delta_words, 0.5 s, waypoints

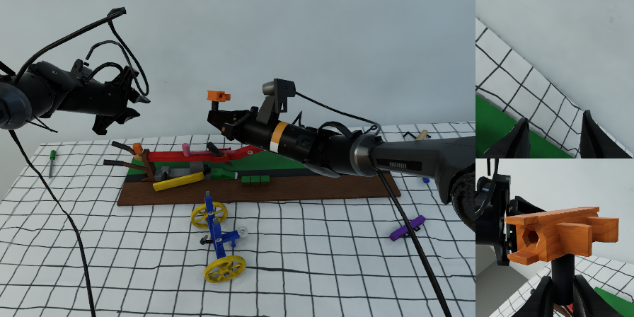R -60 339 465, -86 0 51, 44 51 73, 12. L -232 358 542, 30 63 71, 59 -71 38, 29. Camera 550, -4 70 72, 100 5 0

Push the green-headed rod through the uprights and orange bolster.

R tipaway 0 close 10 L left 194 down 105 away 17 tipnear 8 cw 7 tipleft 31 close 4
